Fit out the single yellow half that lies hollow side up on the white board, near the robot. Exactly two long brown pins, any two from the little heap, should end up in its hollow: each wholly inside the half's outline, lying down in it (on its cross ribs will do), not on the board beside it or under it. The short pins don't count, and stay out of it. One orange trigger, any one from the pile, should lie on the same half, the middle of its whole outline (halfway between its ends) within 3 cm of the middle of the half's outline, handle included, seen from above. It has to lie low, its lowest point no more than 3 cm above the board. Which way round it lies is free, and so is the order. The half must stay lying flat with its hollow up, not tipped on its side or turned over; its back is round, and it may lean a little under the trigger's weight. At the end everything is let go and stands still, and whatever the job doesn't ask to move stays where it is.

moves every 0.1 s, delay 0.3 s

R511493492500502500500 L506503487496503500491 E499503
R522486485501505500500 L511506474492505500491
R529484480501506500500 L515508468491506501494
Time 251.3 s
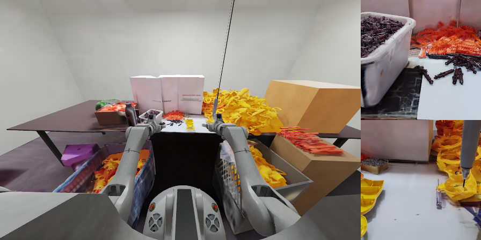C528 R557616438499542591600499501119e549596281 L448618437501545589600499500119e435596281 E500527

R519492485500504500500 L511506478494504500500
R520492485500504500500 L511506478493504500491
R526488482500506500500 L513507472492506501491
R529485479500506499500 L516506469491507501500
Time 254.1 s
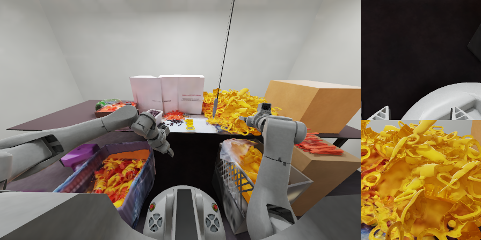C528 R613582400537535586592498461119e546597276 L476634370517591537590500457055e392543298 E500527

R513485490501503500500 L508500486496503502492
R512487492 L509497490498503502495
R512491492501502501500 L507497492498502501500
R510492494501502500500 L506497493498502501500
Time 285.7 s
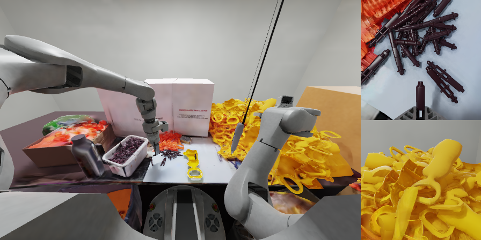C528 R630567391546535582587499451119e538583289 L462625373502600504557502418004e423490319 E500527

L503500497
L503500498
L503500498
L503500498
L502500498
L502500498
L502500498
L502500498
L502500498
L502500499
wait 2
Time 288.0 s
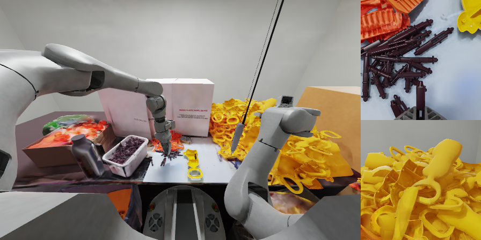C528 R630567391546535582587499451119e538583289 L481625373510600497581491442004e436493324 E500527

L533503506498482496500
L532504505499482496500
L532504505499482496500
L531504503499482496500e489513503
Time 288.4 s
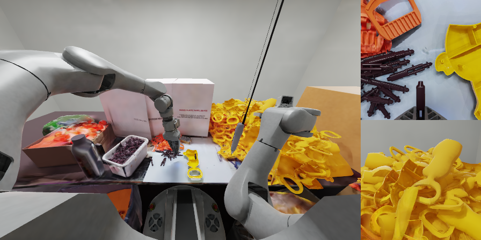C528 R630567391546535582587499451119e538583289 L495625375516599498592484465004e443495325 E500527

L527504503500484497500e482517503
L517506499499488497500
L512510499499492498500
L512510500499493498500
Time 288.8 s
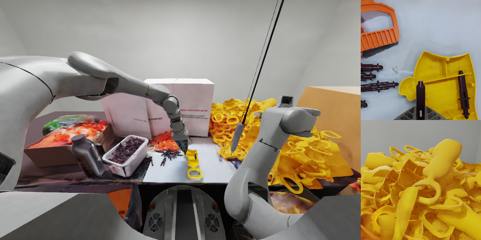C528 R630567391546535582587499451119e538583289 L510625378523597502597478489004e443498326 E500527

L511511499499494498500e491518502
L508510498499495499500
L503510499500496500500
L504506500501497500500e493512501
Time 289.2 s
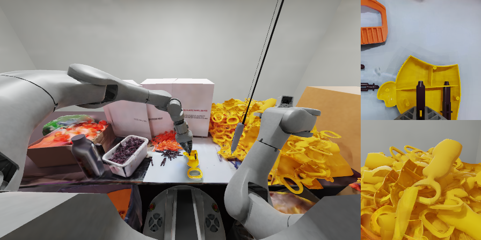C528 R630567391546535582587499451119e538583289 L516628378526596504597474502004e440503327 E500527

L503503500e492513501
L498508499
L497509499
L498508501
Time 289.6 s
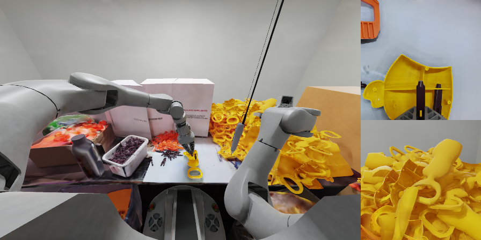C528 R630567391546535582587499451119e538583289 L519630378527596506596473507004e438507328 E500527

L498506502
L498504502500500500517e496509500
L498502501500500500517e495509500
L497503499500500501511
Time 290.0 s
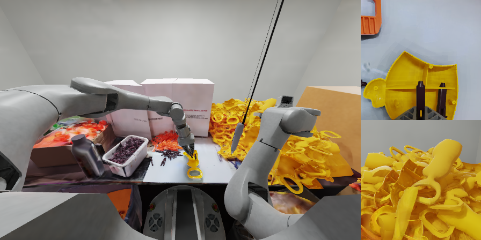C528 R630567391546535582587499451119e538583289 L519632378527596506596473507004e437510328 E500527

L497502500
hold
hold
hold
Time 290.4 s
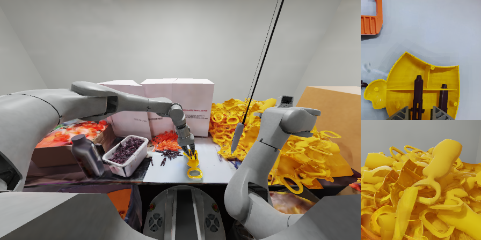C528 R630567391546535582587499451119e538583289 L519633378527596505596473508019e436512328 E500527

hold
hold
hold
hold
L498484501500504500500
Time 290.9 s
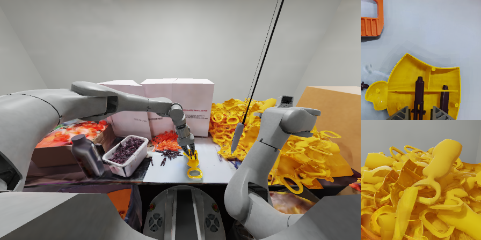C528 R630567391546535582587499451119e538583289 L518633378527596506596473508019e436512328 E500527

L495467503500507501500
L492471508501512502500
L490485509502516502500
L488495509502518503500
L488497509501518503500
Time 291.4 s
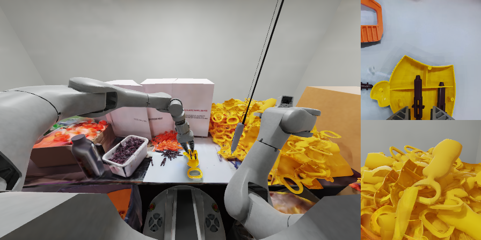C528 R630567391546535582587499451119e538583289 L517626379525597504597474500019e437509328 E500527

L489499508502518503506
L489501506502518503506
L489501505501518502505
L489501505501518502500
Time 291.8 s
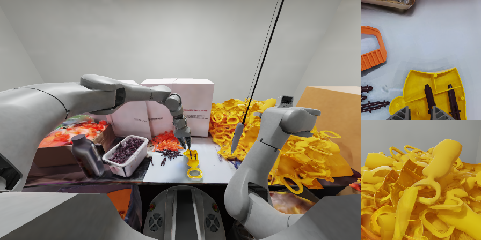C528 R630567391546535582587499451119e538583289 L511624384522598502595479476021e445508328 E500527

L489502503501517502500
L490501504501517502500
L491499506502518501500e517487496
L490499507503518501500e513487496
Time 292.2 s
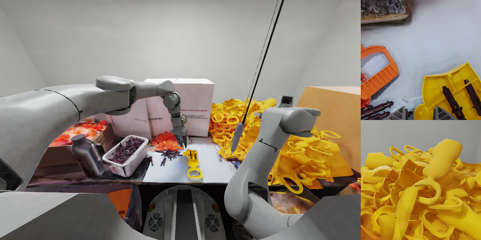C528 R630567391546535582587499451119e538583289 L506625388519598500586484452025e454508328 E500527

L492495512505519501505
L491495512504518501505
L490498510503518500500
L490500510504518500500
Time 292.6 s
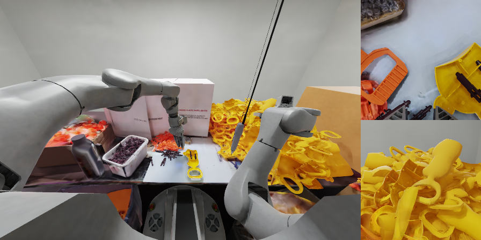C528 R630567391546535582587499451119e538583289 L500626390516599499572488431026e459505327 E500527

L489500510504518500500
L488500509504517500500
L493499506502510500500
L493500505501509499500
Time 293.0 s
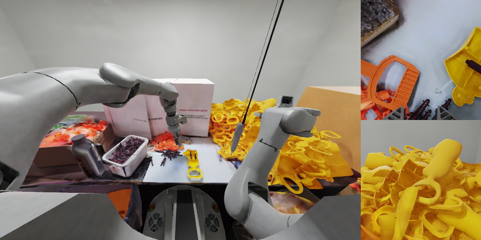C528 R630567391546535582587499451119e538583289 L496626394515599500551492415029e459503327 E500527

L491501507502510500500
L491501506502510500500
L495500503501506499500
L495500503501505499500
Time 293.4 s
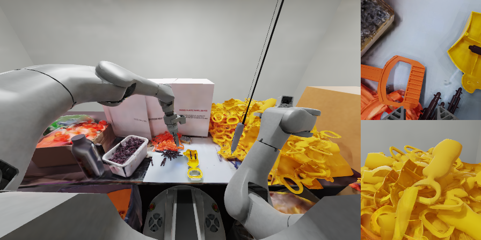C528 R630567391546535582587499451119e538583289 L493627397515599501536495407029e457502327 E500527

L493500503501506500500
L493500504502507500500
L493500504502507500500
L493500504501507500500
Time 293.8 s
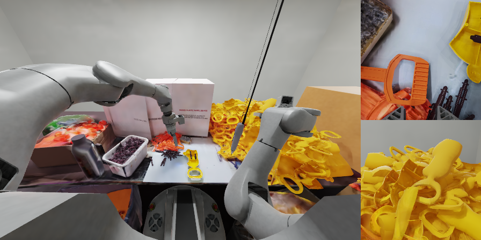C528 R630567391546535582587499451119e538583289 L491627399516599501526497404029e455502327 E500527

L496500502500504500500
L497500501
L498501500
L498501500
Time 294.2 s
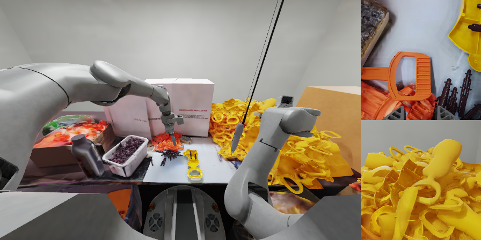C528 R630567391546535582587499451119e538583289 L489627400516599502517499401029e454502327 E500527

L498500500e495501500
L498500500e495500500
L497502498
L497502498
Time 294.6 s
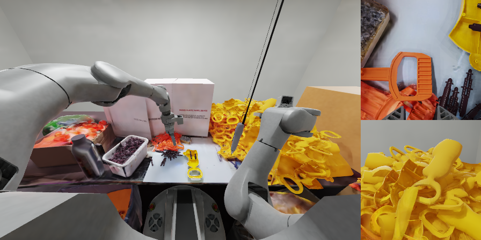C528 R630567391546535582587499451119e538583289 L489627401516599502516499401029e454503328 E500527

L497501499
L497500499
L497500500
L497500500
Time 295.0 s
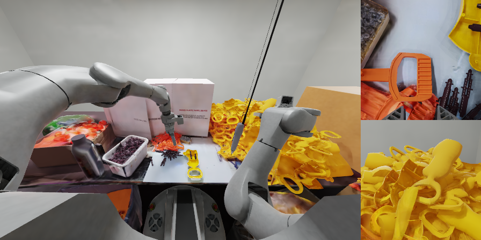C528 R630567391546535582587499451119e538583289 L489627401516599502516499401029e453503328 E500527

L497500500
L498500500
L498500500
L497500500
L497500500
L498500500
L498500500
L498500500
L498500500
L498500500
L498500500
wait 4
L513505501
L525511501
L535515499
L536515499
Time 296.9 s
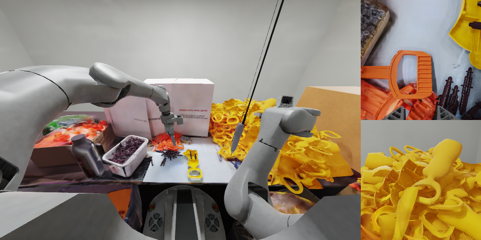C528 R630567391546535582587499451119e538583289 L489627401516599502516499401029e454504328 E500527

L523517499
L509519498
L503517498e501512501
L502514500
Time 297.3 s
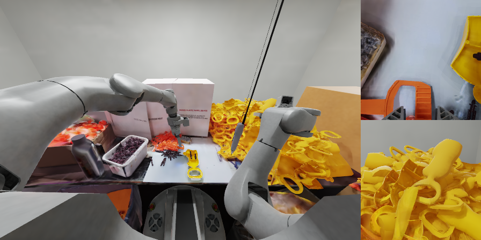C528 R630567391546535582587499451119e538583289 L500632401516599502517499401029e463511327 E500527

L500511499
L501508499
L502505500
L502504500
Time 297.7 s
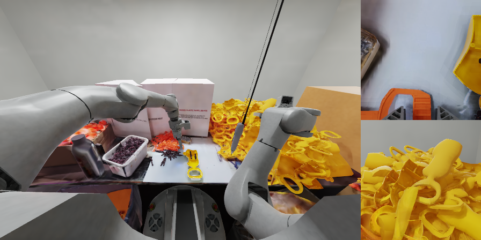C528 R630567391546535582587499451119e538583289 L501638401516599502517499401029e466516327 E500527

L501502499500502500472
L501501500500502500472
L501500500501501500486
L501501500501500500486e497497501
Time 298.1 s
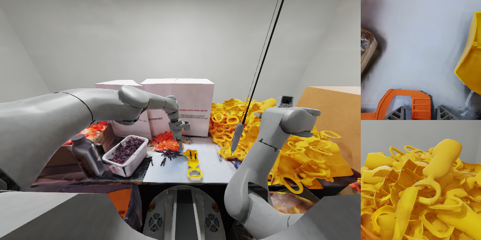C528 R630567391546535582587499451119e538583289 L501640401516599501517499401022e467517327 E500527

L501500500500500499486
L502494494496500499490
L504488487492500498490
L505485486491500497490
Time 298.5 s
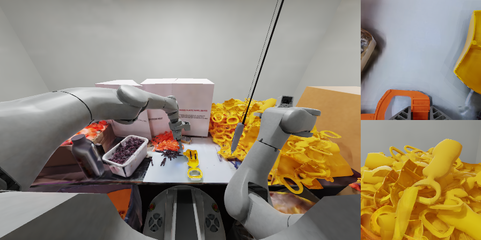C528 R630567391546535582587499451119e538583289 L501640401516599502516499401015e467517327 E500527

L505484484491501495490
L506485479491500494490
L506484477491500493490
L507487471493499493490
